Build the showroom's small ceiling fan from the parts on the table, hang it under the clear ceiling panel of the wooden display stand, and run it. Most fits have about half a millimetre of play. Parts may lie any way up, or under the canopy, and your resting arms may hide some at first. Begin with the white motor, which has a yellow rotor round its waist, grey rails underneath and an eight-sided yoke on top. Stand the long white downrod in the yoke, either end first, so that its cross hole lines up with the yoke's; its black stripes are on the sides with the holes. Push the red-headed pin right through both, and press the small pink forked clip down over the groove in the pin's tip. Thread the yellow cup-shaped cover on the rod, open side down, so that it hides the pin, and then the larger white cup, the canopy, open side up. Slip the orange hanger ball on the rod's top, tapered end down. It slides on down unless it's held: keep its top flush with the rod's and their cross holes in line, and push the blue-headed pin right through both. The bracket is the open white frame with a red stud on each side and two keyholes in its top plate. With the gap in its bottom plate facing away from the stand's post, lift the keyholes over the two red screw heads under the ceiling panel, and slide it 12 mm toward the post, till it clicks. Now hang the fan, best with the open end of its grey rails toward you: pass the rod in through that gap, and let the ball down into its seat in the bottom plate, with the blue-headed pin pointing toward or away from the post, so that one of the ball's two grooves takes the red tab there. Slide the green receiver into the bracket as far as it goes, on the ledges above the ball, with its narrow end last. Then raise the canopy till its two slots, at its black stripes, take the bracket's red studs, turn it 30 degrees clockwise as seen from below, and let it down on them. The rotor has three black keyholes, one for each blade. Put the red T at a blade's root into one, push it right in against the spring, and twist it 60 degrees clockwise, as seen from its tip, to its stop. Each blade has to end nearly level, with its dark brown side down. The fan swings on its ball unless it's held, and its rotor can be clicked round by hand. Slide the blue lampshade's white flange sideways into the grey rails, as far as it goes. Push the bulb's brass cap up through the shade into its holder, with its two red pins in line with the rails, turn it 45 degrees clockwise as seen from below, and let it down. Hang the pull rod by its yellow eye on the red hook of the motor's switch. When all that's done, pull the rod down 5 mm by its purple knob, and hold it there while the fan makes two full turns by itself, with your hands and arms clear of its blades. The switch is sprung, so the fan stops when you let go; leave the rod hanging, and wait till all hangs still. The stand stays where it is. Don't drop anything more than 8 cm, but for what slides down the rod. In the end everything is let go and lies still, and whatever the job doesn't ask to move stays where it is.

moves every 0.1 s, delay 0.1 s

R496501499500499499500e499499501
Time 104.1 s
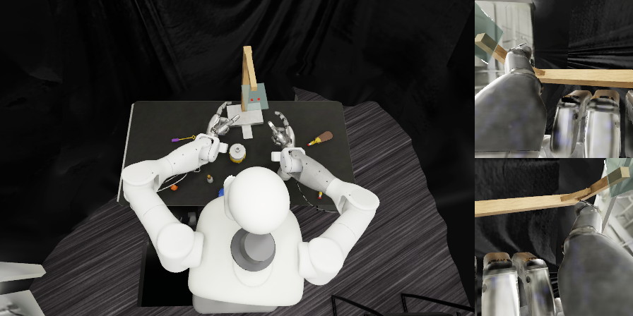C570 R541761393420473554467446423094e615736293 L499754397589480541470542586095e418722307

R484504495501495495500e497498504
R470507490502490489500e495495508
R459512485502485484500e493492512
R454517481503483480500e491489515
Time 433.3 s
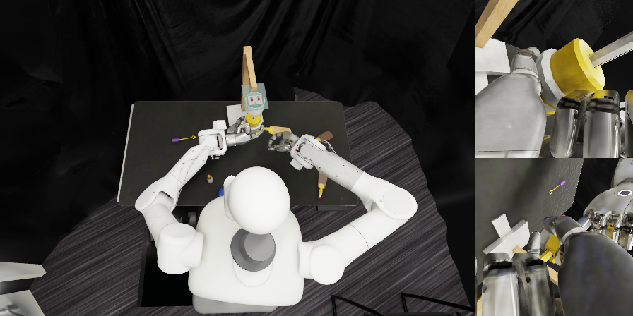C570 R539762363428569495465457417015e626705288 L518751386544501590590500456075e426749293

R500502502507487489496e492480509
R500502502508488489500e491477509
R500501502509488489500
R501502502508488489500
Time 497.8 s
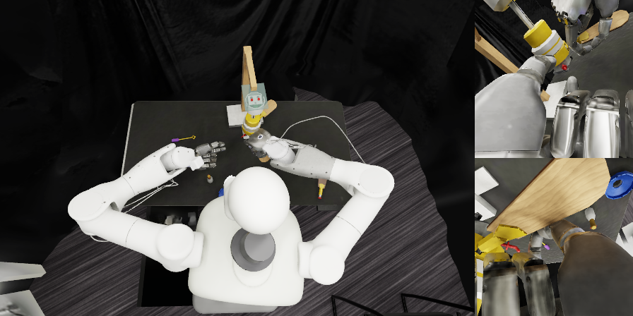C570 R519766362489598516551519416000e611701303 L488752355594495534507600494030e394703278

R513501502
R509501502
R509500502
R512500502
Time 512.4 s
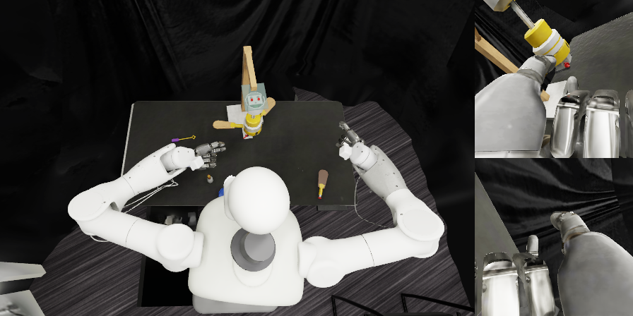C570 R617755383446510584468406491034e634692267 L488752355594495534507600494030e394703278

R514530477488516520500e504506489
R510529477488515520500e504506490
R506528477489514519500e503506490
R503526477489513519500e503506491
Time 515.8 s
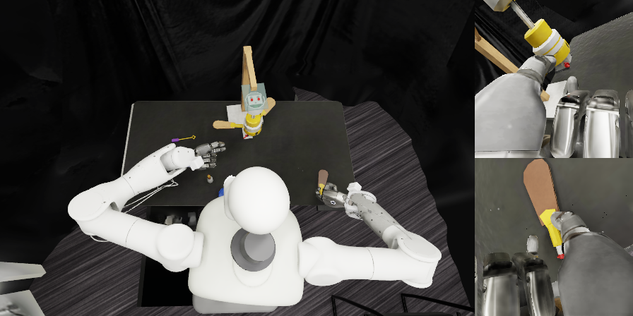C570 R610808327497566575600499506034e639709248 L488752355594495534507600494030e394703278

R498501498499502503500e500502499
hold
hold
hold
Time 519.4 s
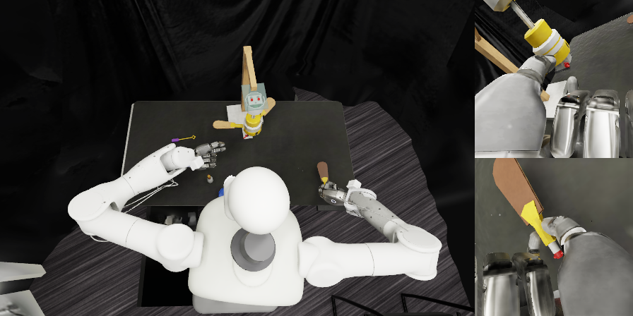C570 R612806333498558581597481517012e638705254 L488752355594495534507600494030e394703278

R513483531516485477491e499497506
R511480532516485478491e499498506
R509479530515487480491e499499505
R506480526513489484491e499499504
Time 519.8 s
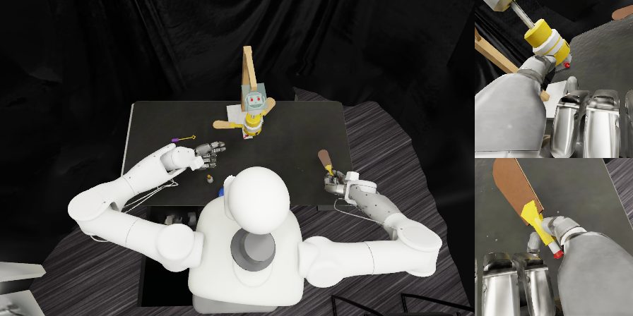C570 R617798346493537593579445528012e638704256 L488752355594495534507600494030e394703278

R503484519510492488491e500499504
R501491511506495493491e500499502
R500497504502498497491e500500501
hold
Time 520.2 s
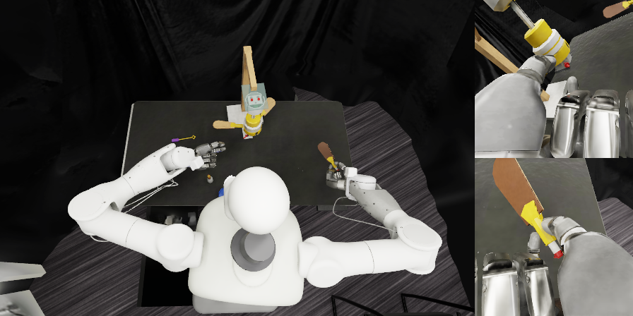C570 R618793353488526596567430527012e638703257 L488752355594495534507600494030e394703278

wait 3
R500499501e500500501
R501497503502499498491e500500501
R501495507504497496491e500500501
R501492510505496494491e500500502
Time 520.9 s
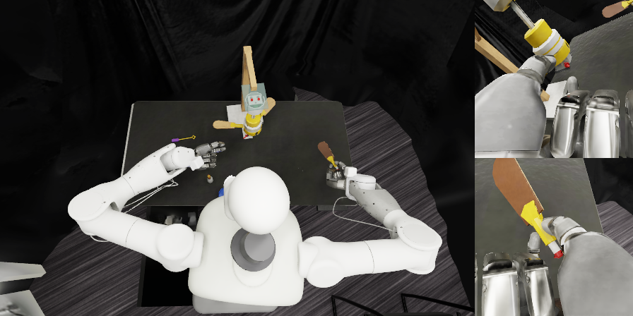C570 R618792354487524596564428526012e638703258 L488752355594495534507600494030e394703278

R500489512507495491491e500500502
R500485515509494489491e500500503
R499483518510493489491e499500504
R497479520512492488491e499501504
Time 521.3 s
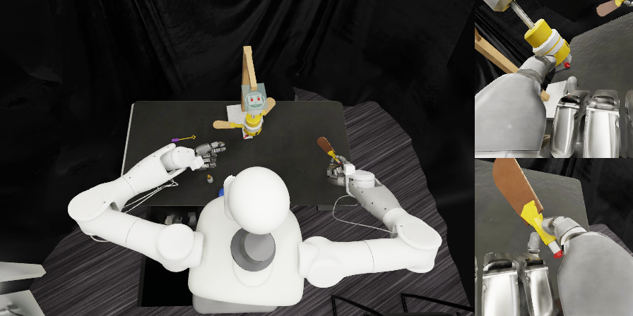C570 R618786360482514597551417522012e638703259 L488752355594495534507600494031e394703278

R495476521514491486491e499500504
R492472522516490485491e499500505
R490468522517489485491e499501505
R486465522518488485491e499501505
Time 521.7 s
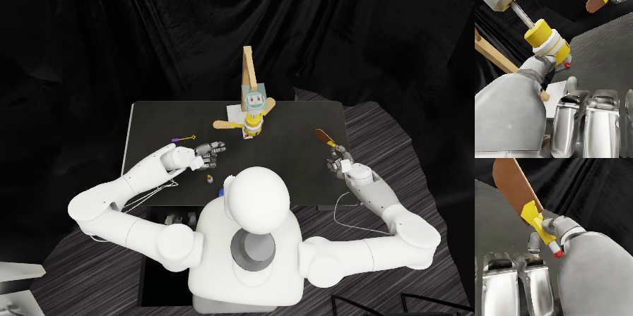C570 R615775370468496595530405506012e637703261 L488752355594495534507600494031e394703278

R482463521519488484491e499501506
R478461518520487484491e499501506
R475459515522486485491e499501506
R471458511522486486491e499502506
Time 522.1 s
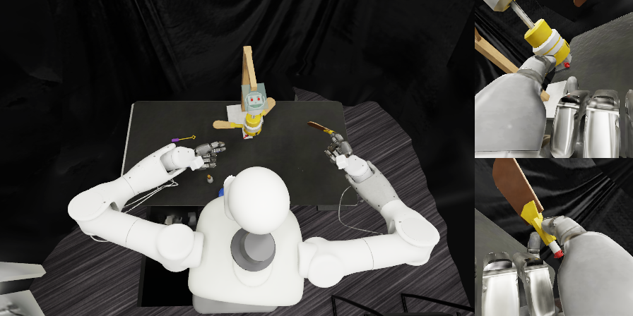C570 R607758378447478582508403478012e637704263 L488752355594495534507600494031e394703278

R467459506522485486491e499502505
R465460502523484487491e499502506
R464461497523483487491e499502506
R463465492522483488491e499502506
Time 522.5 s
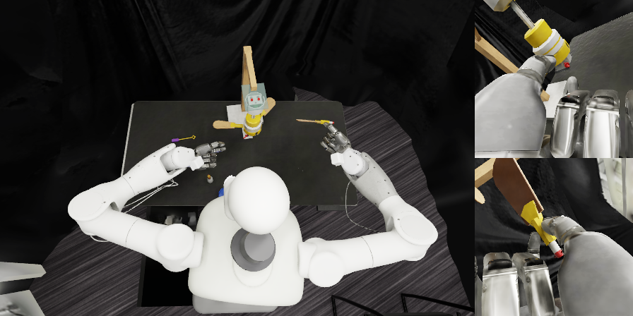C570 R592740380424466555498416445012e636705266 L488752355594495534507600494031e394703278

R463468488521483489491e499503506
R463472483521482489491e499503506
R465477479520482489491e499503506
R467481477519483489491e499503505
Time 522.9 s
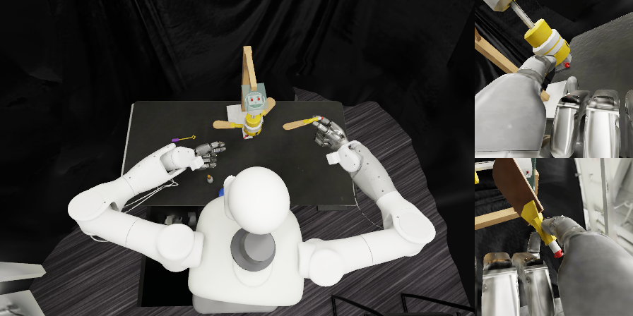C570 R576727373407467519505439421012e635706268 L488752355594495534507600494031e394703278

R470485476518483490491e499504505
R474490475516483491491e498504506
R477494474514483491491e498503505
R480497475513484491491e499504505
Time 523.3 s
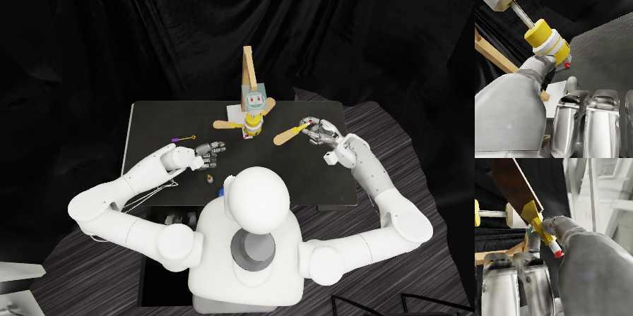C570 R564721362403481486520461410012e635708270 L488752355594495534507600494031e394703278

R484500476512485491491e499504504
R487502477511486491491e499503503
R490503480509488492491e499503503
R493505482508489492491e499503503
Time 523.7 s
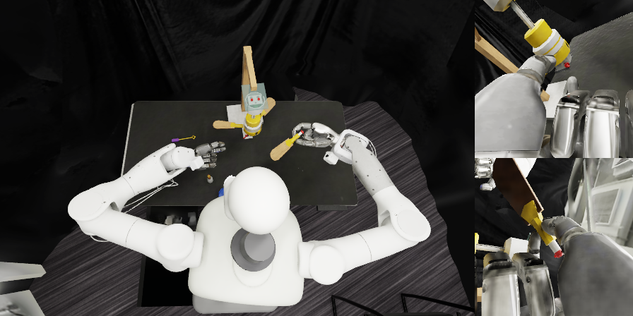C570 R558721352407499462536474411012e634709272 L488752355594495534507600494031e394703278

R495506484507490493491e499503503
R496505487505491494491e499503503
R497505489505493494491e499503502
R498505491504494495491e500502501
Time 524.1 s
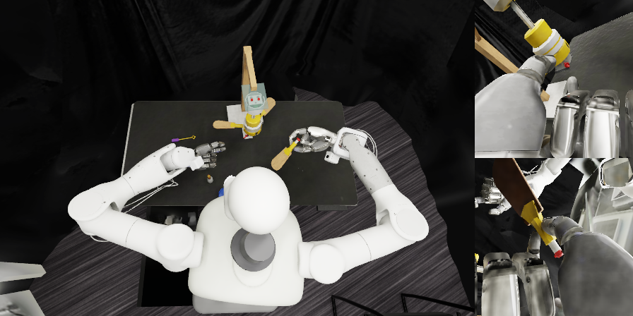C570 R556723346415513450547478414012e634710273 L488752355594495534507600494031e394703278

R499504493502495497491e499501501
R500502495502497498491e500501501
R500501497e500501500
Re500500500
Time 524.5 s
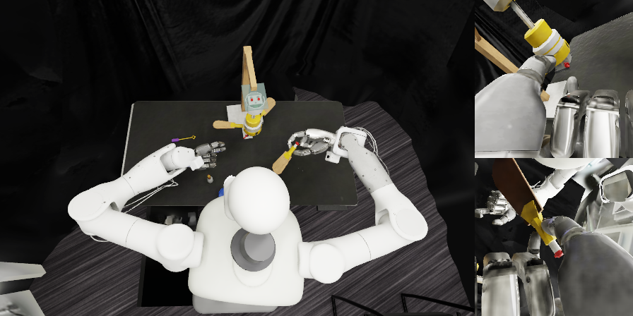C570 R555724343418519445551479417012e633711274 L488752355594495534507600494031e394703278

hold
hold
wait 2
L503499502501501499500e501501502
L511494506506504497500e504505509
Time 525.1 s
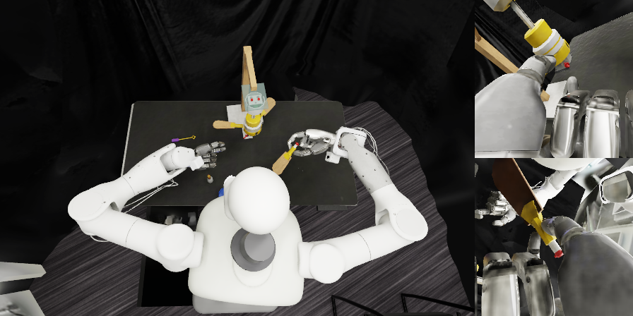C570 R555725343419519445551479417012e634711274 L488752355594495534507600495031e394703279

L522488510512509496500e508509517
L532483511516513494500e513513525
L541479509519517492500e518516530
L547478505521520491500e523519534
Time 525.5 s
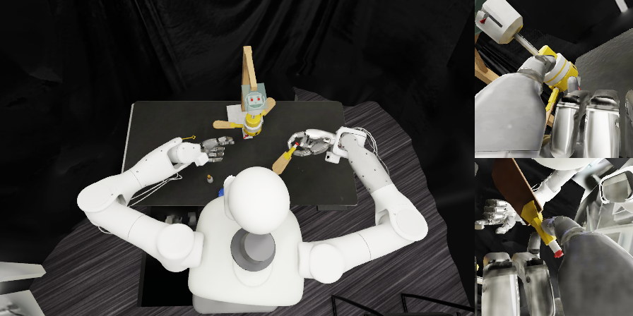C570 R555725343419519445551479417012e634711274 L498746360597483516515598513031e398708287

L551478499522522490500e529521535
L552479492522523489500e533522534
L551481485521524489500e537522531
L547486480519525489500e540521528
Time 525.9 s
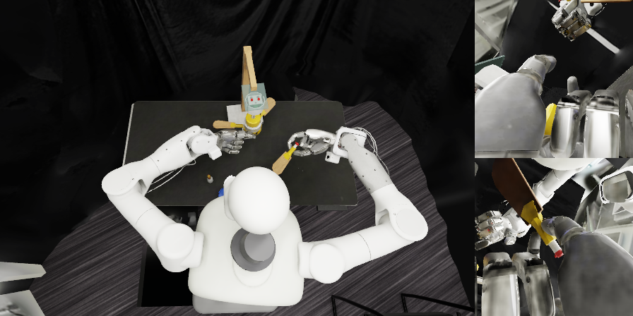C570 R555725343419519445551479417012e634711274 L520736359592471474537585537031e410716302

L542490476517524490500e540519524
L537494474515521492500e538517519
L531497475512519493500e535515514
L523499479509516495500e530512510
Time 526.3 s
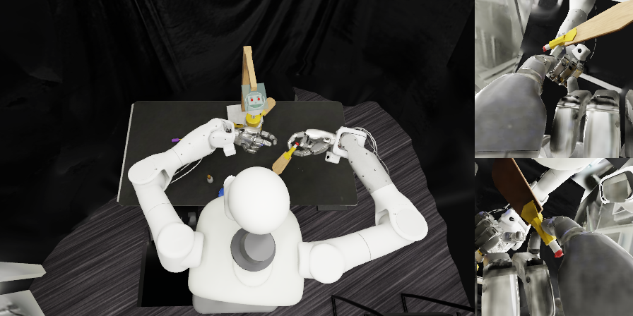C570 R555725343419519445551479417012e634711274 L537733350573472438561569540031e426724312

L516500484506511496500e522508507
L509501490503506498500e513505503
L503500496e505502501
hold
